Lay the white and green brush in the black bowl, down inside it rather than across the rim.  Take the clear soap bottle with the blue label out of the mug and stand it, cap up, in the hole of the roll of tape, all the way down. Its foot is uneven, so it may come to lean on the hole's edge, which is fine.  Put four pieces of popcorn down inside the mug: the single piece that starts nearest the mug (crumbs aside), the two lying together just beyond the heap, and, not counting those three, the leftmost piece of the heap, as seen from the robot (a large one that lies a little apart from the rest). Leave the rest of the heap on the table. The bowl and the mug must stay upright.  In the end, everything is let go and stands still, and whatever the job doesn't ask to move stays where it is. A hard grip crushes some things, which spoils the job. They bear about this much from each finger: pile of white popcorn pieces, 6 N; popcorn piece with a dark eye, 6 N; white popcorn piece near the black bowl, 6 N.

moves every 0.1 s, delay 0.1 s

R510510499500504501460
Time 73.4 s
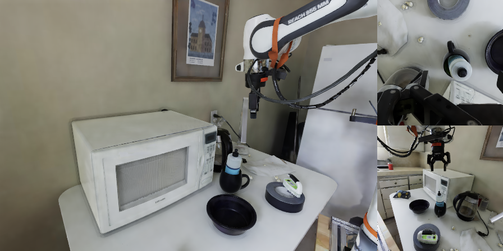C517 R568544430516598510458516410088e626458327

R519520499500508501460
R536537498500517503460
R549549498501524505470
R559558496501531507479
R563561493501536508488
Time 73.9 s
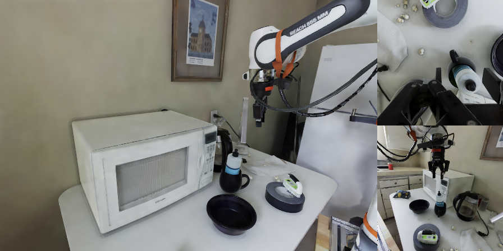C517 R580557431516599505441513421048e627459327

R563561490502539509500
R561560489502541509500
R559559489502542510500
R558559490502541510500
R554558492502537509500
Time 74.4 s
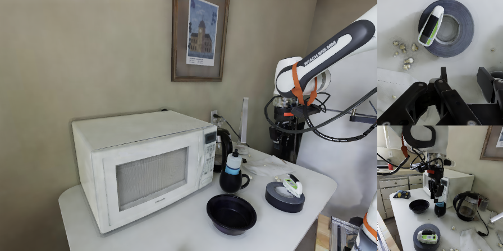C517 R602578429509600500411508455045e628459326

R551556493501534507500
R540547495501526505500
R531537497501519504500
R517523500501511502500
R508512501501507502500
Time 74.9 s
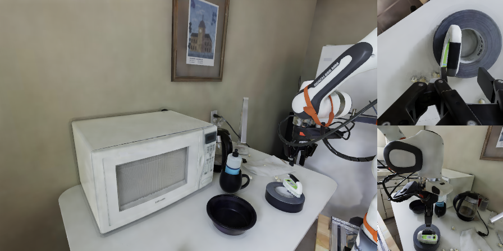C517 R620595426502600499401501488045e627459332

R502504501501504501500
R500501501501503501500
hold
hold
hold
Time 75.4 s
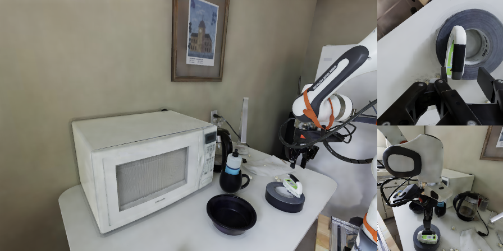C517 R621597426501600499400501491045e626459334

hold
hold
hold
hold
hold
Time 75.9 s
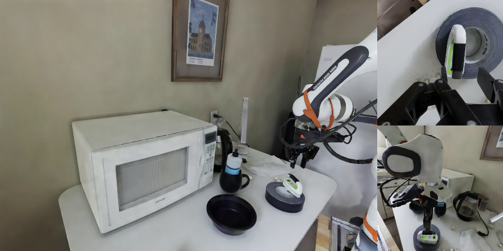C517 R621598426501600500400501493045e626459334

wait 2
R499510499
R497521498500501501500
R497533498
R498541499
R499538500
R501533502499498498500
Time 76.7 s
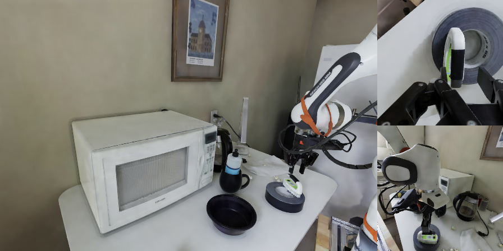C517 R620605425498600501400498496045e624459339

R501525503499498498500
R501520503499498498500
R501513503499497499500
R500508504500497499500
R500504504500497499460
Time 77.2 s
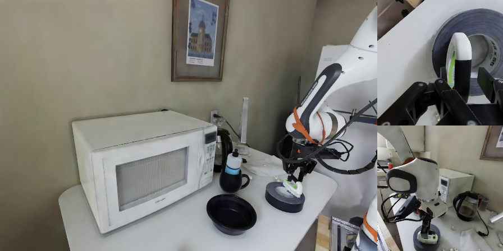C517 R620613424500600500400500497045e620460348

R499502505500497499460
R499501504499497499460
R499501504499497499467
R500501504499497499476
R500501503499498500479
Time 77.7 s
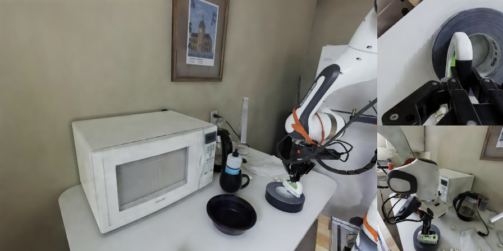C517 R620613425500600501400500495021e619460349

R497490500499499500479
R494479497499499500479
R474474487
R455470477499499500490
R433470465500498501490
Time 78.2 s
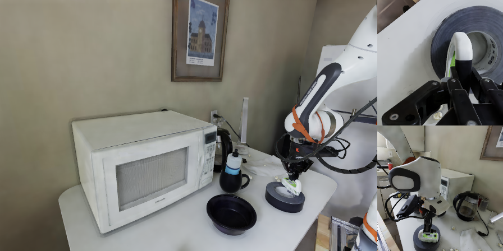C517 R617611425501600500400501492021e619460347

R420473456500496501490
R417477449500496501490
R418480448500495501490
R422482448501495500490
R423483450500496500490
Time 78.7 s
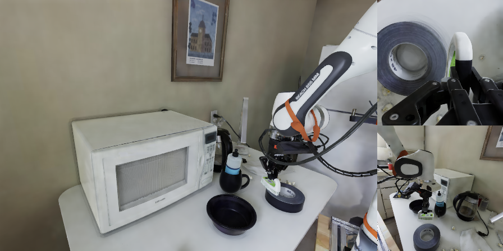C517 R587605414500600500401500484021e620458337

R424485450500496500490
R424487452500497500490
R428492456500497500490
R431497460499498499490
R448507471
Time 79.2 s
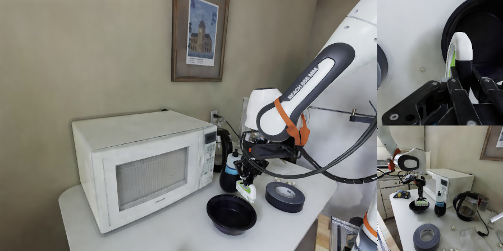C517 R553601396498600501403499475021e616458334

R463517481
R481516491499502498490
R491512498
R496505501
R498500501
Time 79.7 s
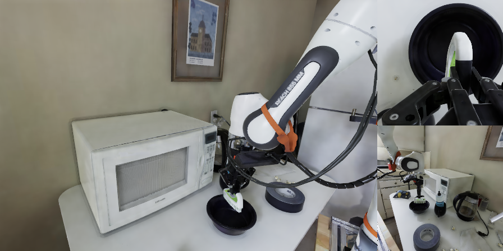C517 R544606391500600500404500473021e609459338

R498498501
R498497500
R499498500
hold
R501498500
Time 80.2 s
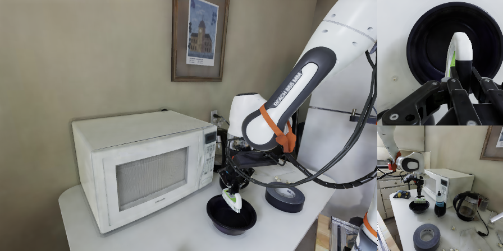C517 R544606391500600500403500475021e608459338

R502498501
R502498500
R502499500
hold
hold
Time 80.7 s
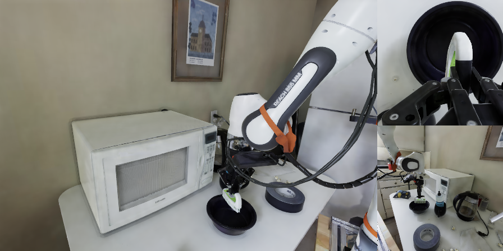C517 R544605391500600500403500476020e608459339

hold
R501511499
R500523498
R501538498
R501550498
R501549499
R501545500
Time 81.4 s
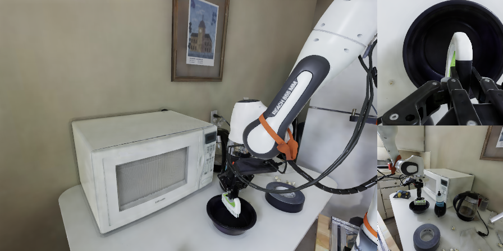C517 R544614391498600501403499476020e603460343

R500535501
R498527502
R497518503
R497513504
R497509504500499499527
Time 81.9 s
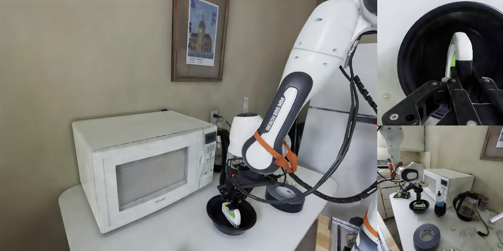C517 R544622390499600500403499476020e596463349

R497508504500499499527
R498507503500499499527
R499508503500499498519
R499494502500500498511
R500479502
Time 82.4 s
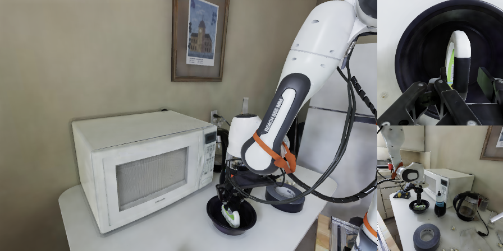C517 R543623390499600501403500475048e596463349

R503456510500500499500
R508436516501499499500
R513422530503499500500
R519417539504498500500
R524420547505497500540
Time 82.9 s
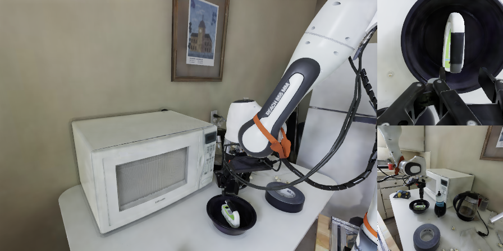C517 R543606400499600504403500476048e605460342

R526426550505496500540
R526432553504496500537
R524437554504496499528
R522447552503496499520
R520455549502496499511
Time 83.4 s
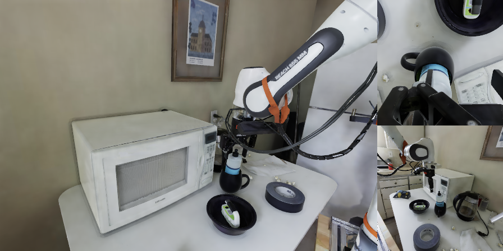C517 R551581422497599513403501475086e617458334

R516475536500496499500
R512492526499497498500
R507502512498497498500
R503505504498497498500
R501504500498497498500
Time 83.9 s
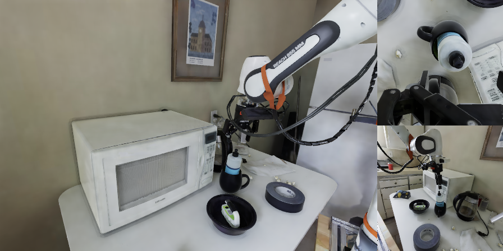C517 R555576433497599515403501474088e618458335

R501501499498497499500
R501499499498497499500
R501499499498497499500
R501499498
R501500497
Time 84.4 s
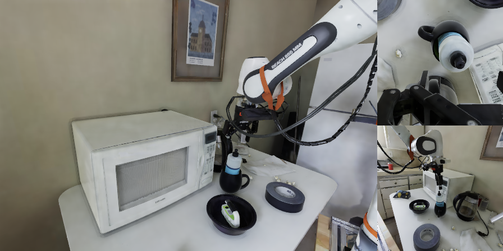C517 R555576433498599515404502472088e617458336

R500500497
R498500497
R498500498
R498500498
hold
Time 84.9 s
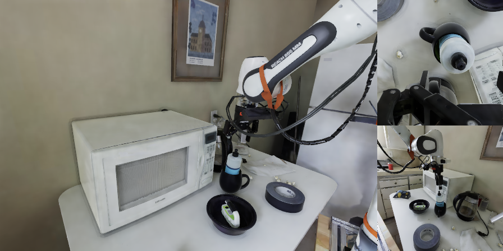C517 R555576433499599513404503471088e617458336

hold
hold
hold
R499513501
R498526502
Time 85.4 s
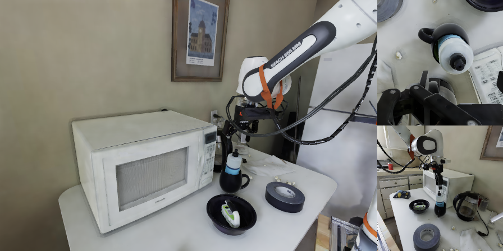C517 R555576433498599513404502471088e616458337

R498542505
R497552508
R497551507
R498544506
R498532504
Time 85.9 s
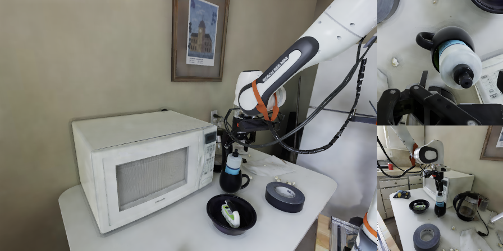C517 R555589434500599511404503471088e610460344

R498522503502500502500
R498512502503500502500
R498506502503500502500
R498502501503500502460
R499500501503500502460
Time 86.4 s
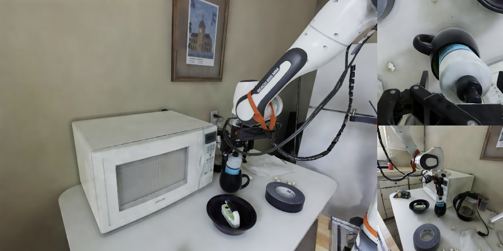C517 R555597435500599511404503471087e606461349

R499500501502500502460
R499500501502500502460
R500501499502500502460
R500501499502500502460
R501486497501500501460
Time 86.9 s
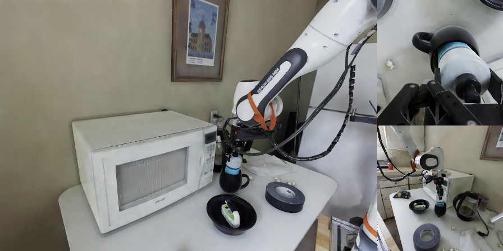C517 R554596436499599512404503471059e606461349

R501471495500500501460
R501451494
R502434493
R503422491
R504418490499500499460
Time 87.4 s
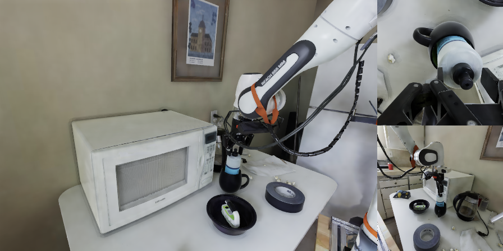C517 R554584436497599514404501472045e612459342

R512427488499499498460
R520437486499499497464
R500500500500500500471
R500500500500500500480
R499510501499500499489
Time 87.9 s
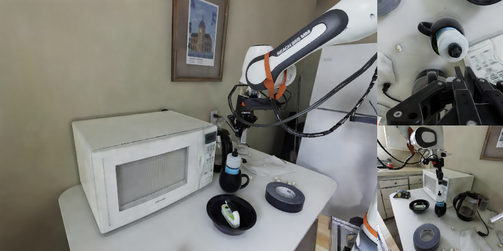C517 R555567434494599515404499472006e621458332

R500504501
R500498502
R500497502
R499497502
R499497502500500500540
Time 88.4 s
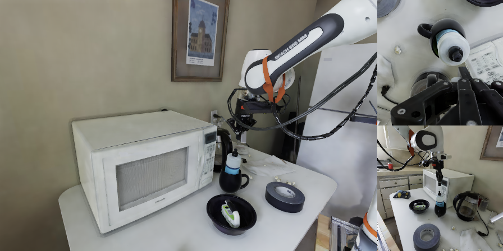C517 R555570434495599514404499472000e620458334

R499497502500500500540
R499497502500500500540
R500497502500500500540
R499511501499500499540
R499525500499500497540
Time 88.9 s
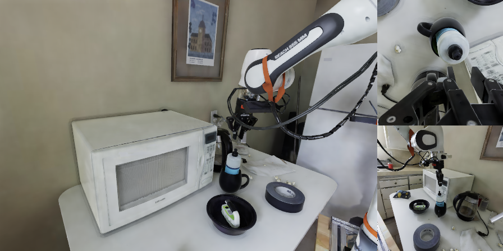C517 R554569434495599515404499472033e619458334

R499542501498500496540
R498555503498500495540
R498561504499500496534
R498563505500500497525
R499553505500500498517
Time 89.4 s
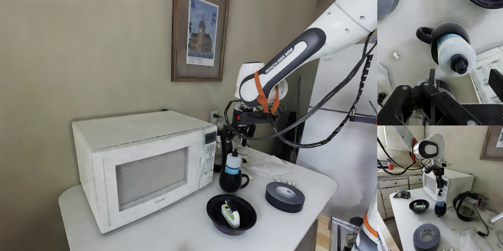C517 R554583435498599512404502471076e613459341

R501543504500501499508
R501530503
R501522502
R501513501
R501507500
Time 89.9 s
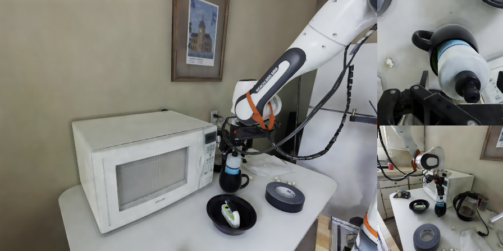C517 R554596436500599512404503471088e605461349

R501504499501500500460
R501502499501500500460
R501502499501500500460
R501503498500500500460
R502503498500500500460
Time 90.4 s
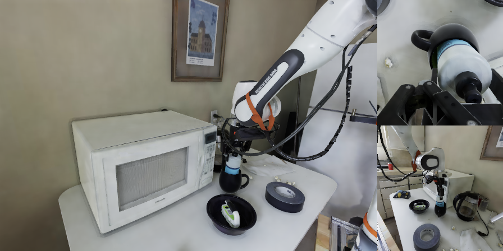C517 R553597437499599512404503471063e605462350

R502503498500500500460
R502503498500500500460
R502503498500500500460
R502503498
R502503498
R502503498
R502503498
R502503497
R502503497
R502503497
R502503497
R502503497
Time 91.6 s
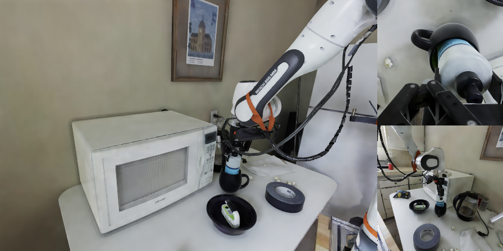C517 R554597437499599513404503471059e605461350

R502487497
R502472496
R502452496
R502433495
R502418495
R502412494
R510419492
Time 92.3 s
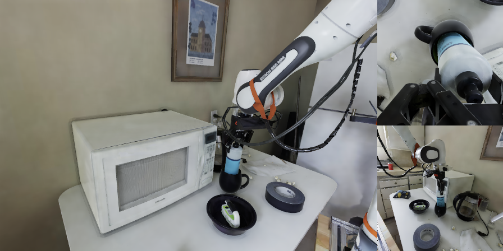C517 R553583437498599512404502472059e611459343

R518429489
R541454484
R561474479
R580496475
R590511469
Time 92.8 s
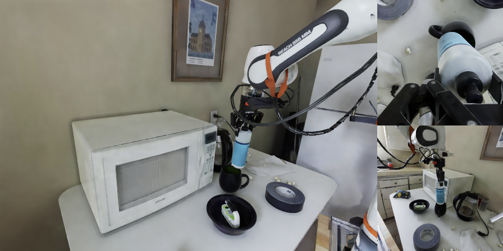C517 R563566434499599513404502473059e622458331

R592519466
R589522466
R582522468502498502490
R576521471503498502490
R560515477503498502490
